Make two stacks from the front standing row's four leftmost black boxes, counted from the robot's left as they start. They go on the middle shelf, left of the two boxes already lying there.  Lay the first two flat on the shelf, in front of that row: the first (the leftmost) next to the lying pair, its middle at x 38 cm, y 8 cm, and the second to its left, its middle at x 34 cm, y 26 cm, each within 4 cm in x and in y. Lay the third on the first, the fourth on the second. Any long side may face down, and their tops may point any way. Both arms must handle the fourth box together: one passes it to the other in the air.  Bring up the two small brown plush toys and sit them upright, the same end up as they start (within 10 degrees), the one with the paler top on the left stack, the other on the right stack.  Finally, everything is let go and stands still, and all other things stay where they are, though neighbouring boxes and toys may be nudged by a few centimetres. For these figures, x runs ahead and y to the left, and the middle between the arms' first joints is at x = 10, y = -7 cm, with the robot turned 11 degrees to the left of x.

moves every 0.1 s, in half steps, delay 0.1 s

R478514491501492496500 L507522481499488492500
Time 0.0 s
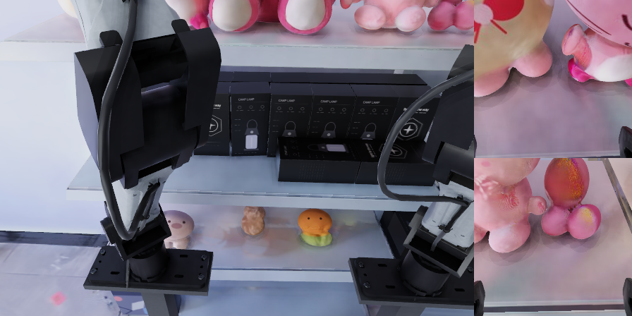C536 R590520370506552585600498494098 L453523379505557582600498495098

R456526481503482491500 L514544461497474484500
R454522479504480489500 L512540462497472484500
R447522476506478487500 L517536453504470485500
R439530472508474487500 L517542453505470483500
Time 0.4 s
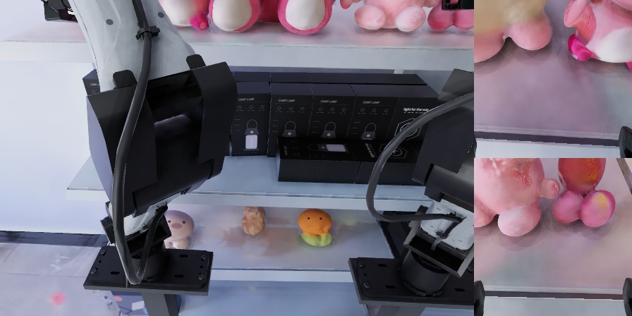C536 R584525367503552586600493500098 L455530373500558582599491506098

R436540466508474487500 L518558448505468479500
R451522476509478490500 L510536464506476485500
R450524478509476490500 L504538465508476485500
R445536475509474490500 L500548464509476482500
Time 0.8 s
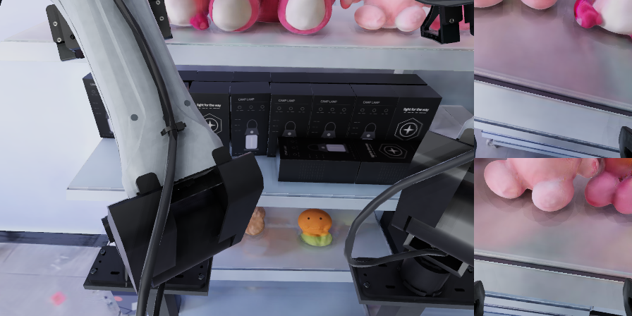C536 R577532362498550586599487510098 L458539366495557582597482518098

R435548464510472488500 L504562453511474478500
R447530470511478490500 L493542459509474482500
R453534471511478490500 L472546476509464478500
R459546474508478489500 L468552491509466478500
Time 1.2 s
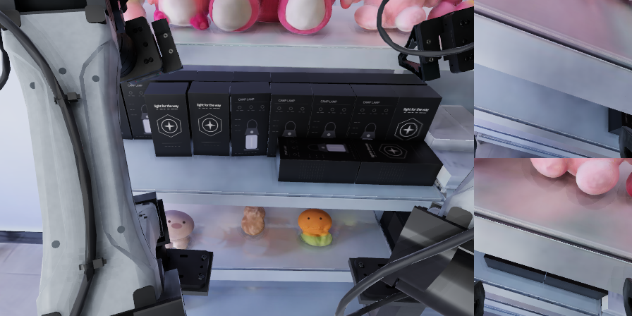C536 R569539357490547588596481521098 L461548360495554584594473523098

R450558466510472486500 L472566490510466476500
R459540474510478488500 L474544492511470482500
R463544486512474488500 L473544510511470480500
R465554496512468488500 L474550529512472476500
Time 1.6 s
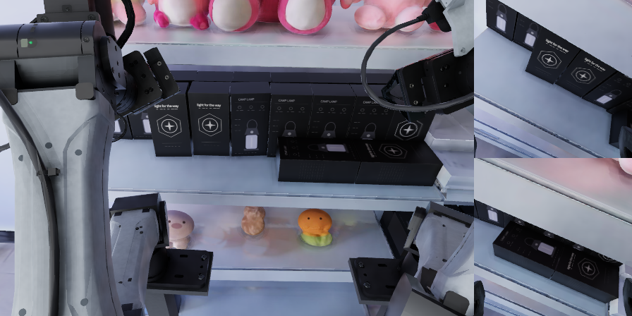C536 R564549353484545588592474530098 L458558360490551585586462533098

R465558498512464488500 L475558532512474476500
R467552507514460488500 L475558534514470473500
R473548519516460489500 L472556541514466473500
R477544522515462491500 L474556539512468474500
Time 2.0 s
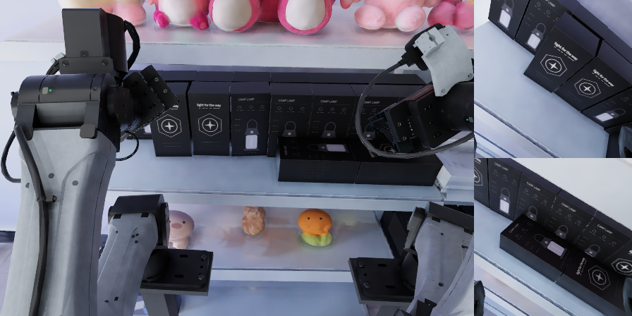C536 R561561356473543586584467543098 L455569367486548587576449540098

R475542522517460491500 L481556544512470474500
R476542524517460491500 L486554549514470473500
R478542524517464491500 L484552549512468474500
R478542528517462493500 L479554548514462473500
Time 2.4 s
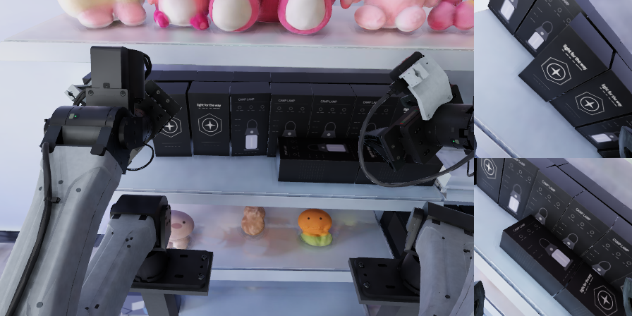C536 R560569361461539583573458554098 L454579376483545588564437544098

R479542530519460493500 L486556553516462471500
R480534524515466495500 L491552542510468476500
R478536526517462493500 L490546540512464476500
R474540529521458493500 L493538544518462473500
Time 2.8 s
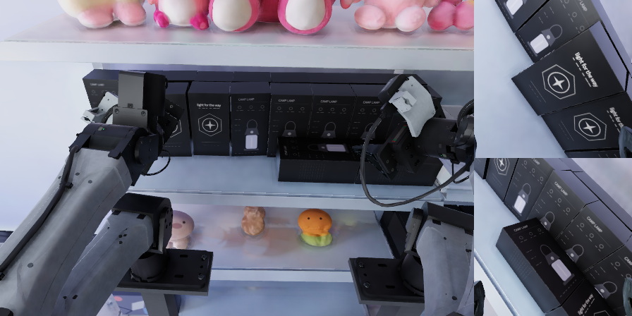C536 R559576368451533580561448559098 L455587385478540589548425546098

R470550527523454490500 L498532547519462468500
R465550524525454490500 L495526545519460468500
R463538520527454490500 L498512547523462468500
R460532517525454490500 L499508545523462470500
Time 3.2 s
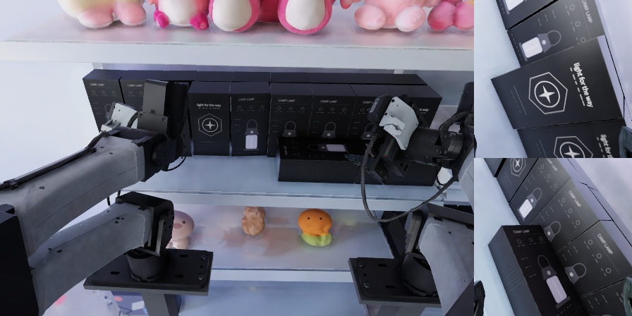C536 R557584375438527573543434561098 L457590395470534589527413542098

R458526515525456490500 L501502542525468470500
R456520513527458490500 L501494540529472469500
R454514514527458492500 L488486536530474473500
R454512514527460492500 L475484534529476479500
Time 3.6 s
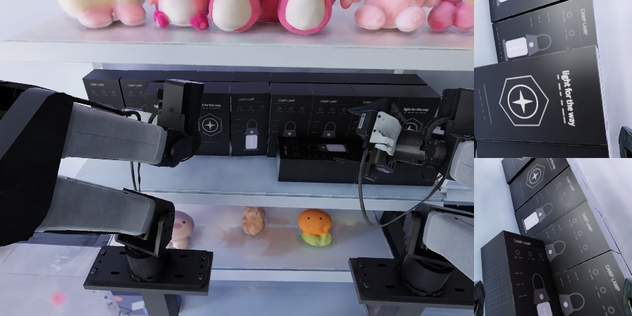C536 R552587380425521563525420555098 L459590404463525590507405530098

R451508512527462492500 L477490520518482487500
R449502508529464491500 L481500505507488495500
R446494507531466493500 L488498498504492499500
R444490505534468495500 L488496498504494499500
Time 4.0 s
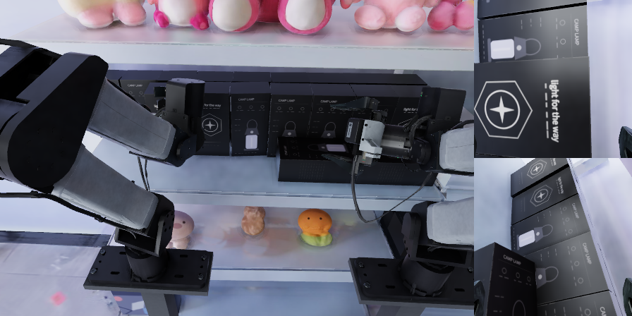C536 R544587384416515553510410542098 L457588406460521589500403523098

R450482506530474497500 L488500498
R459476509524482498500 L489500496
R467474511520488499500 L493500497
R474472514518492499500 L496500499
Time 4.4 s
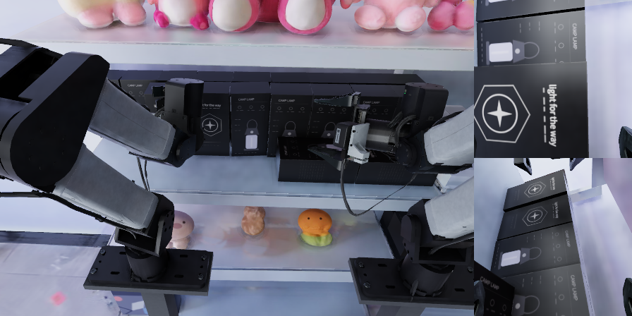C536 R537584385411509544504404527098 L456588406459520589500403522098

R478472514518492499500 L496498499
R480474513518494499500
R480474511516494499500
R479476509516494499500
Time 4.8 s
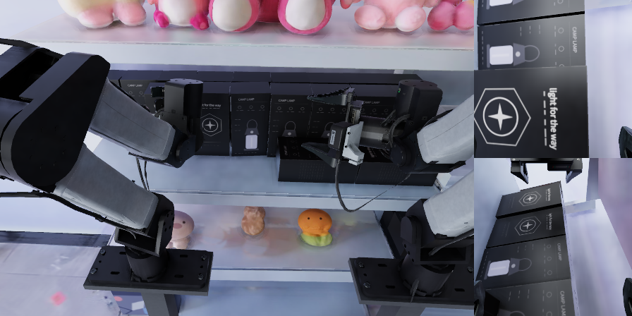C536 R534582385409506541502402519098 L456588406458520589500402522098

R481476509516492501500
R481476509516492501500
R485482509510494500500
R489482508506496501500
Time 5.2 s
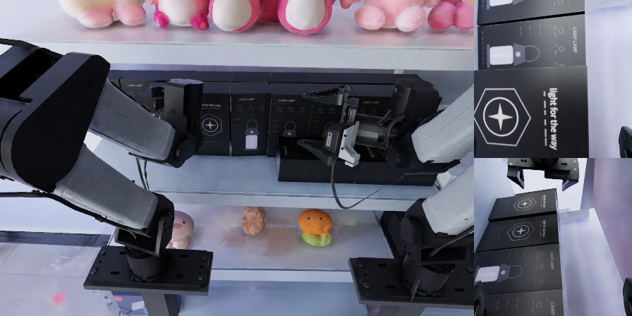C536 R532581384408503538502401513098 L456588406458520589500402522098

R491482510506498501500
R493482509
R493484509
R494484511
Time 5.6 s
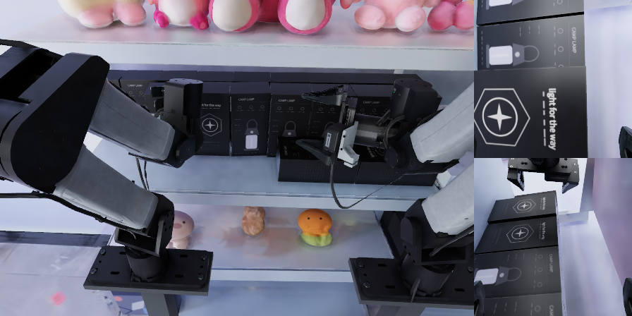C536 R532581384407503537502401511098 L456588406458520589500402522098

R495488509
R499492506
R501496504
R500496502
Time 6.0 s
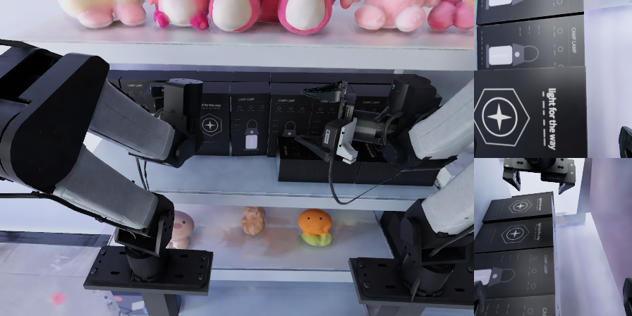C536 R531579385407502537502400510098 L456588406458520589500402522098

hold
hold
hold
hold
L506486527504502499500
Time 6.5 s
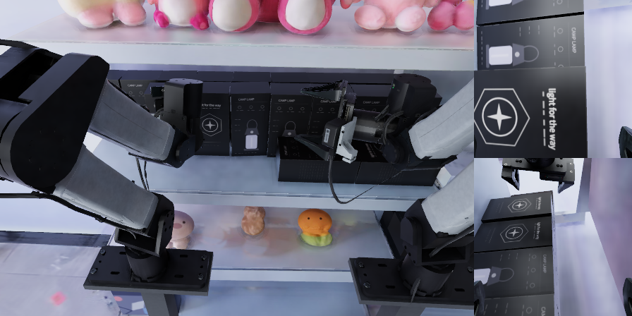C536 R531579386407502537502401510098 L456588406458520589500402522098

L513472553508506499500
L514472550508506499500
L514468561510506498500
L509474567510502496500
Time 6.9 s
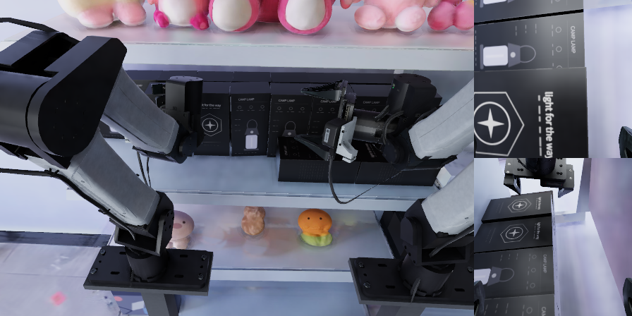C536 R531579386407502537502401510098 L455587411457518589500402520098

L509490565500502498500
L511498555491502497500
L511498541489504498500
L509494533491504495500
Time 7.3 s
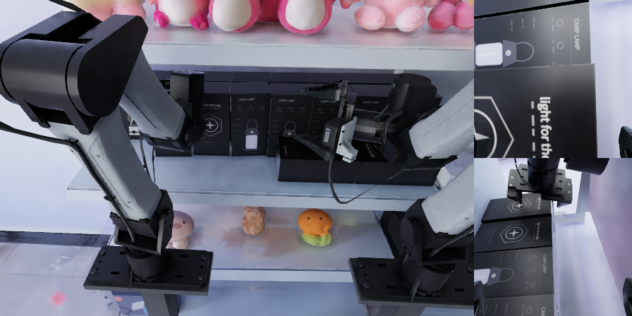C536 R531579386407502537502401510098 L455590418456524587501404527098

L510500525495502495500
L511506520499502494500
L511514518497502494500
L511516516497502494500
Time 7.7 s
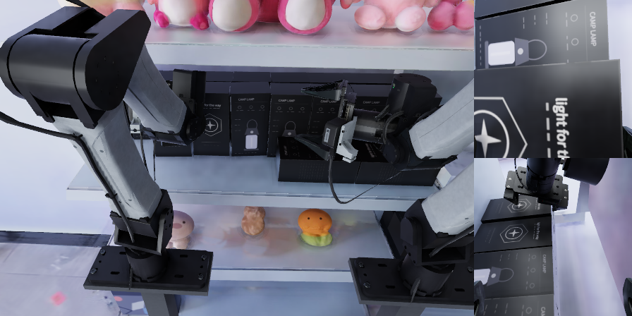C536 R531579386407502537502401510098 L455593419457528585500405532098

L510526515493502495500
L508538511489502496500
L506532499489502498500
L506528489490502500500
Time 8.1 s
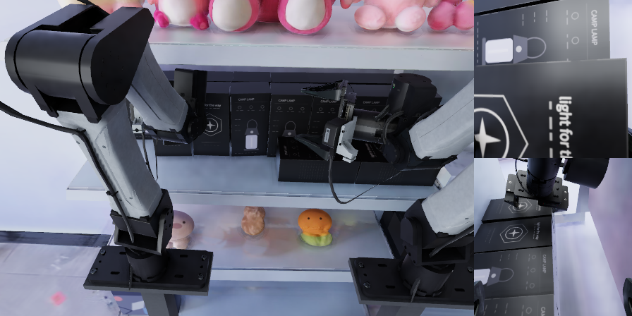C536 R531579386407502537502401510098 L456593420456528585498405530098

L505524481492502499492
L504522477494502499492
L506522463496502499492
L504524449496500499495
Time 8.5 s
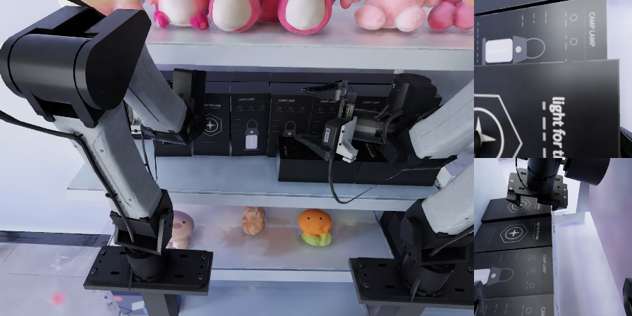C536 R531579386407502537502401510098 L456592418457527586498404529090

L504524435498498500494
L503522429498498500500
L502524427498498500494
L503524429498498500495
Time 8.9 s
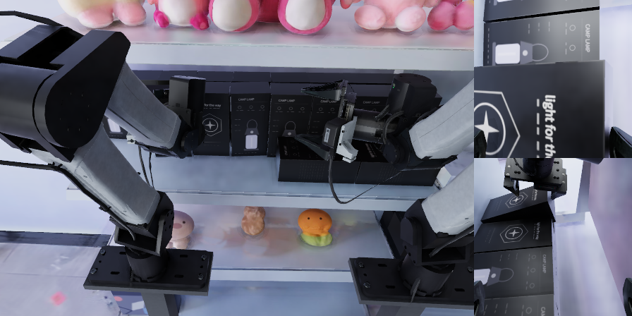C536 R531579386407502537502401510098 L456591407457524587497403526083

L504524435498498500494
L504522439498500500500
L506522448498502500494
L509518458498504500500
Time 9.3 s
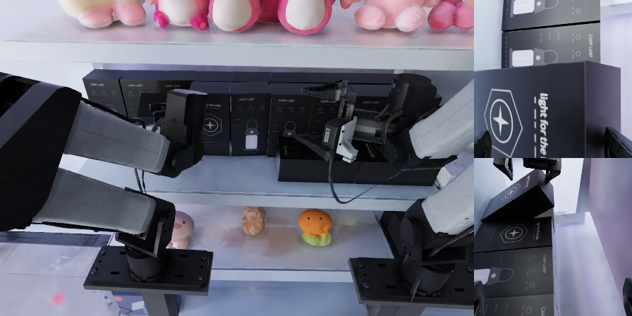C536 R531579386407502537502401510098 L456593397457524587498403526076

L509504480500504500506
L506490499504504499508
L504480510504502499513
L504476512504504499509
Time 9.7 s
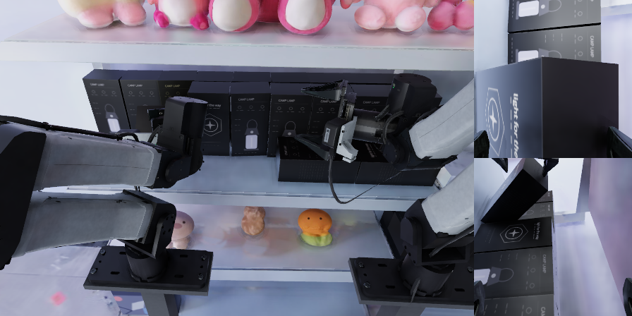C536 R531579386407502537502401510098 L456593394457523587498403525085

L503470516506504499513
L503462518510504496509
L509472517503504495505
L513480516497504492500
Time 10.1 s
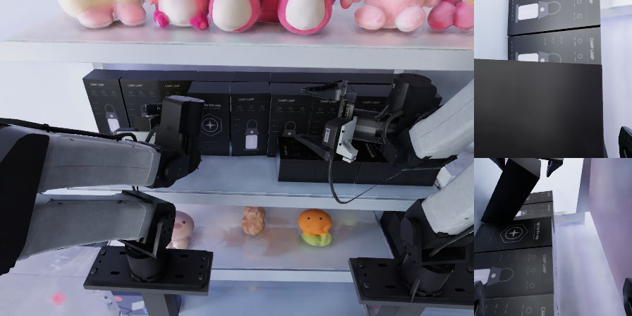C536 R531579386407502537502401510098 L455593395457524587500404527098

L514490514487504492500
L515488518486502490500
L515482520490500487500
L514478522494500489500
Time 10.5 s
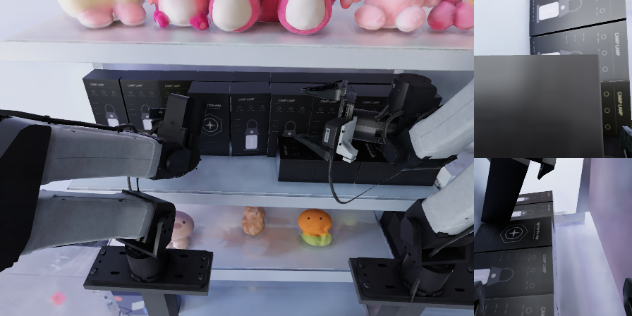C536 R531579386407502537502401510098 L455599393457538582502410543098

L514474522500500488460
L512472522506500489460
L512472524509498490472
L510476523507498493485
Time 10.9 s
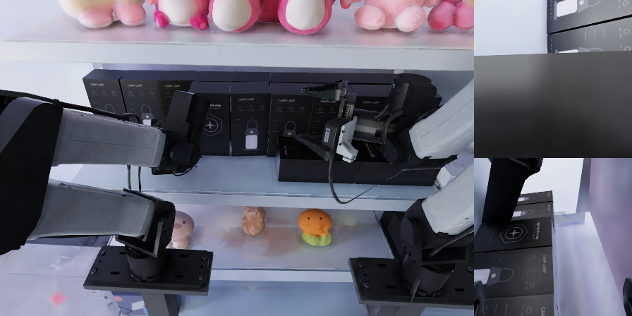C536 R531579386407502537502401510098 L455602393458544579502413549066

L499456506519494495485
L488440486532490497485
L485446482530490497490
L484454486524490498490
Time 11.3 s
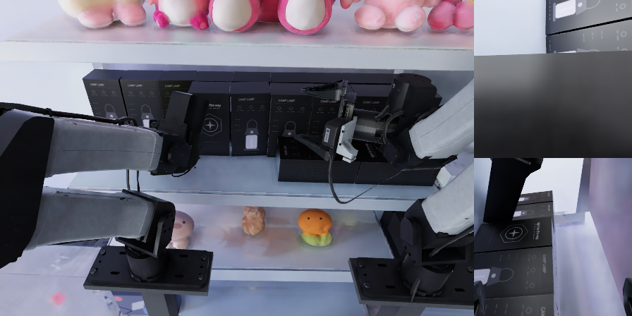C536 R531579386407502537502401510098 L454600391458540581500410544066

L486468490516492499490
L489474492514492500490
L491474493514494500490
L494470499514494500490
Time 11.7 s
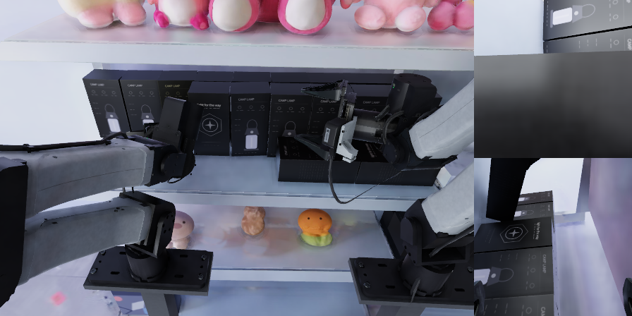C536 R531579386407502537502401510098 L453601389457539582500410543066

L494468501514494500490
L497466505512494500490
L497466505512494500490
L497466507512494500490
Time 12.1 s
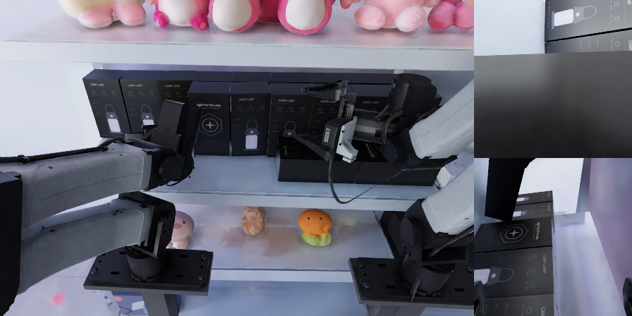C536 R531579386407502537502401510098 L453601388457539581500410544066

L497464509514494498490
L497464507514494498490
L499468506512494498490
L499472506510496498490
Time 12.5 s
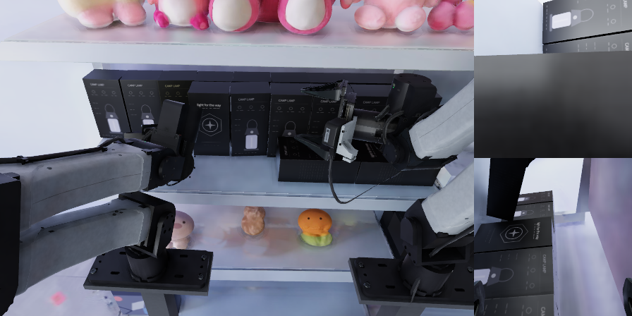C536 R531579386407502537502401510098 L452600388456537582501409541066

L501476508508496497490
L501480508506498497490
L503484506505500495490
L502496502
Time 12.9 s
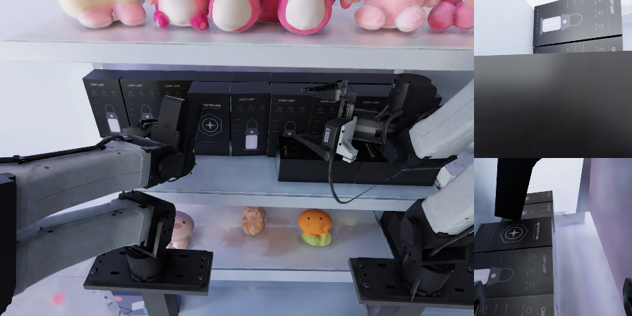C536 R531579386407502537502401510098 L452596389455534583499407538066

hold
L502504500
L502504500
L502504500
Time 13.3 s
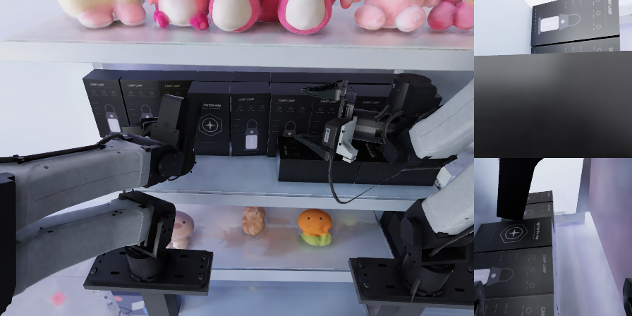C536 R531579386407502537502401510098 L452596389455534583499407537066

L502504500
L502504500
hold
hold
hold
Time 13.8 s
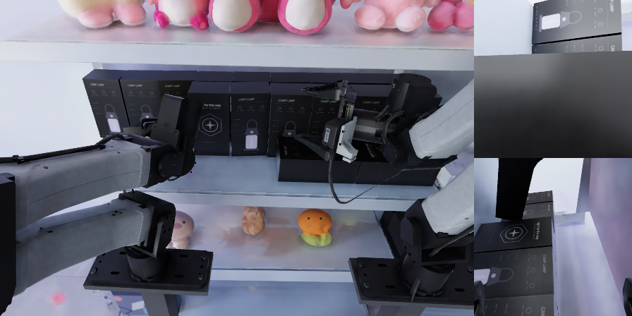C536 R531579386407502537502401510098 L453596389456535583499407538066

hold
hold
L500494500490508502490
L502486500482518503490
L494480489478526504490
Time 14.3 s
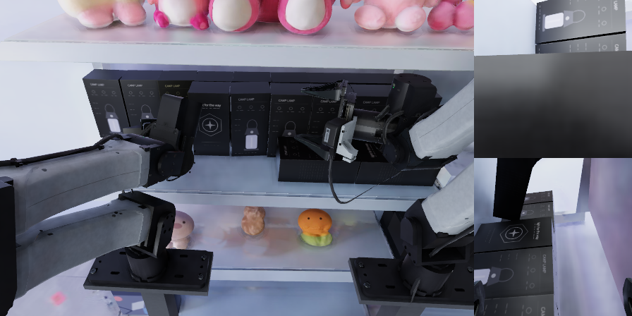C536 R531579386407502537502401510098 L452597388457540581500410544066

L492474477476532502490
L507476468480542501490
L528474471484550499490
L556474485491560495490
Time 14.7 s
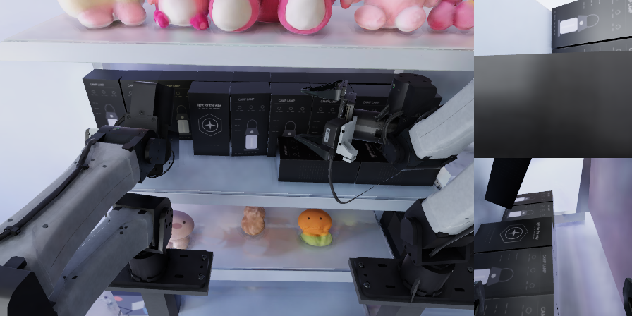C536 R531579386407502537502401510098 L448595381465550579504416555066

L572474494495564493490
L585474496498566490490
L586476494498566488490
L588476494500564486490
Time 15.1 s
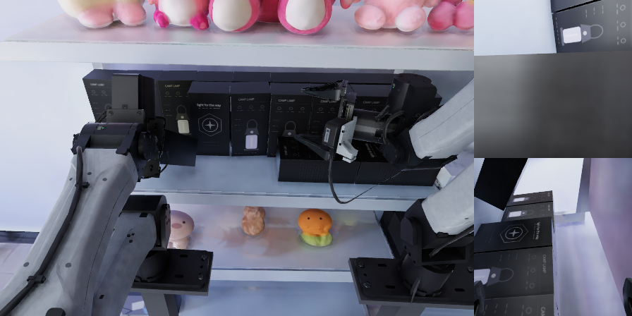C536 R531579386407502537502401510098 L455593378488556582514419557066

L590476493504564485490
L593496497501566482490
L593514499498566478490
L593518501502566477490
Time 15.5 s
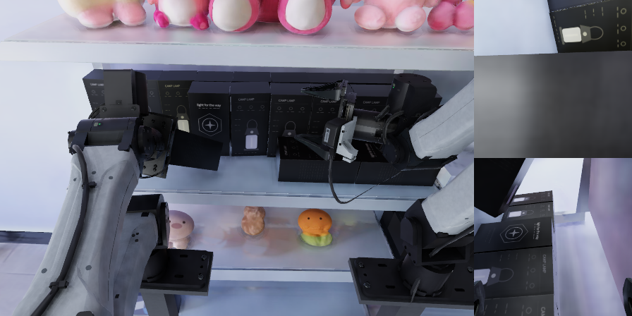C536 R531579386407502537502401510098 L464592378511557582521419554066

L595518501506566475490
L593518501509566470490
L591522499509566468490
L587518500512566464490
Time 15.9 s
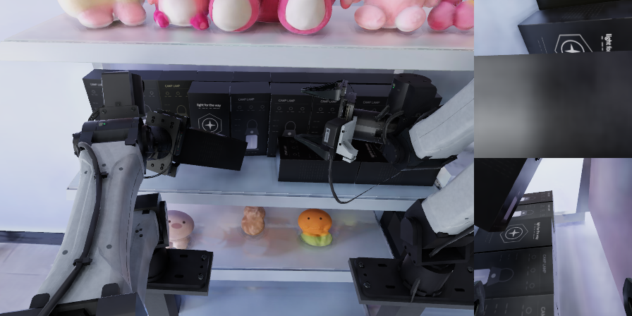C536 R531579386407502537502401510098 L473592381534549580525413543066

L585512496514566461490
L576506494513564457490
L569502489511564456490
L559494486509560454490
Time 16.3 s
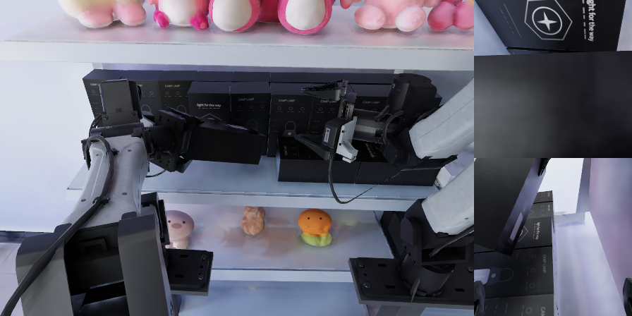C536 R531579386407502537502401510098 L479591386557535575521406528066

L550486486508556452490
L546484482507552454490
L541488475499550454490
L538496472493548457490
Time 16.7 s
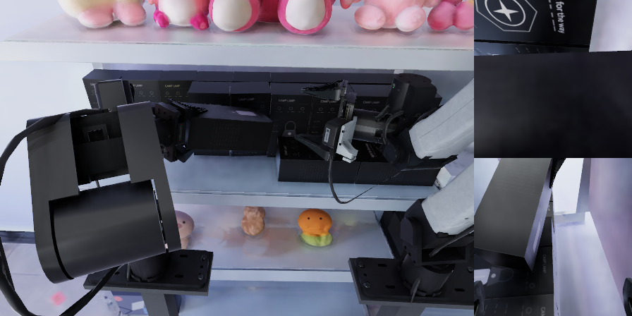C536 R531579386407502537502401510098 L481587391572520566512402517066

L534496470492544461490
L538498470490540465490
L542500471487538470490
L544508471479534473490
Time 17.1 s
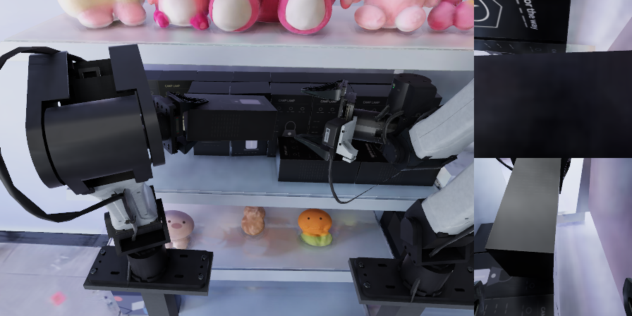C536 R531579386407502537502401510098 L482583395580508559504400508066

L546514472478532475490
L541510481482524479490
L538516484476518480490
L529526481471514482490
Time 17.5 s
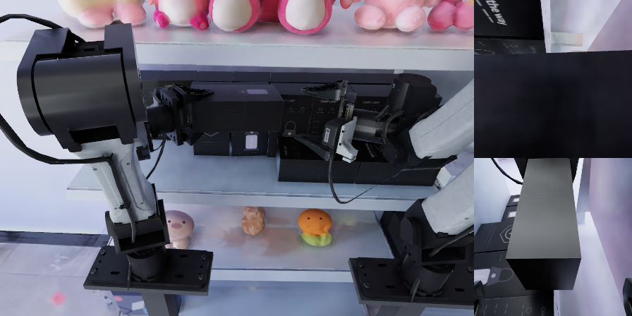C536 R531579386407502537502401510098 L487580397585501552498400507066

L528512485486510488490
L529494491505508493490
L524502488501506494490
L516520485489506494490
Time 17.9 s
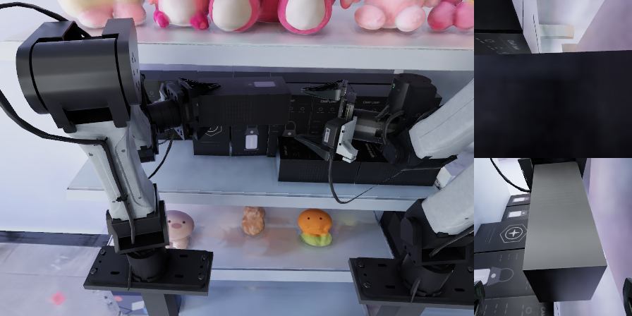C536 R531579386407502537502401510098 L491576397587496548495400501066

L508526487485502496490
L508526487487502496490
L508524485489504498490
L508522485491504497490
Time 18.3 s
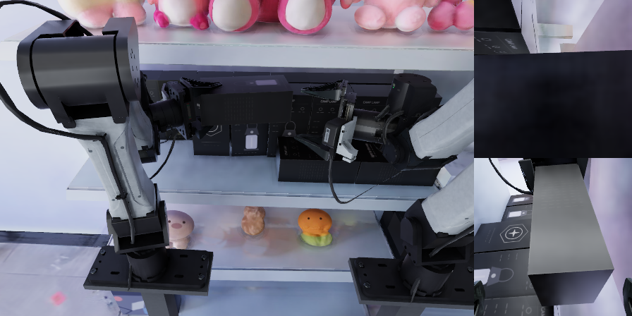C536 R531579386407502537502401510098 L491576398587496549494400502066

L508524485489504498490
L506516487492504499490
L505508491
L503502493
